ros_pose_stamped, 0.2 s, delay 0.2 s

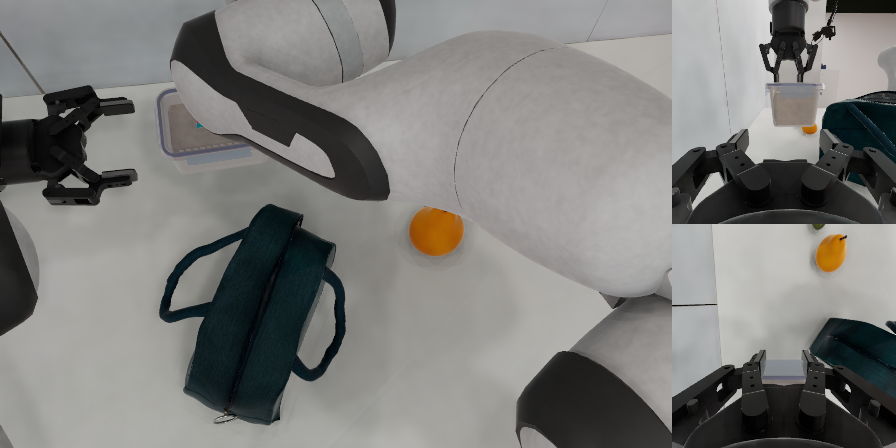R 550 27 217, -2 2 -100, -100 -6 2, 43. L 558 215 158, 1 -100 -2, -100 -1 1, 85. Camera 99 20 1017, 35 -4 -93, -11 -99 0
right_pose: {position: {x: 0.5501, y: 0.0274, z: 0.2172}, orientation: {x: 0.727, y: -0.687, z: -0.012, w: 0.000}}
right_gripper: {position: 0.0426}
left_pose: {position: {x: 0.5583, y: 0.2149, z: 0.1580}, orientation: {x: 0.509, y: -0.499, z: 0.497, w: 0.495}}
left_gripper: {position: 0.0849}

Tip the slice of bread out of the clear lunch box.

right_pose: {position: {x: 0.5636, y: 0.0251, z: 0.2073}, orientation: {x: 0.714, y: -0.700, z: -0.001, w: 0.000}}
right_gripper: {position: 0.0027}
left_pose: {position: {x: 0.5600, y: 0.2179, z: 0.1627}, orientation: {x: 0.506, y: -0.493, z: 0.504, w: 0.497}}
